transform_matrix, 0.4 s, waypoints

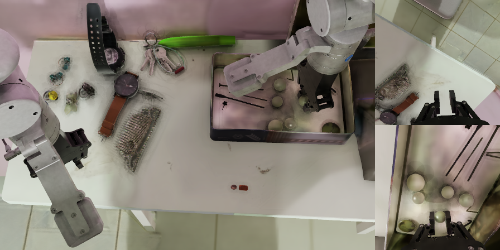R 461 -170 21, 0 0 -100, 96 29 0, 17. L 330 197 73, 0 0 -100, -54 84 0, 17. Camera 138 -6 708, 37 4 -93, 2 -100 -4
right matrix: -0.287 0.958 -0.005 0.461 0.958 0.287 0.000 -0.170 0.001 -0.004 -1.000 0.021; gripper: 0.017
left matrix: -0.844 -0.537 -0.002 0.330 -0.537 0.844 -0.003 0.197 0.004 -0.002 -1.000 0.073; gripper: 0.017

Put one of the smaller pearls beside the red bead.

right matrix: -0.291 0.957 0.008 0.439 0.957 0.291 0.002 -0.156 0.000 0.008 -1.000 0.086; gripper: 0.000
left matrix: -0.844 -0.537 -0.002 0.330 -0.537 0.844 -0.004 0.196 0.003 -0.002 -1.000 0.073
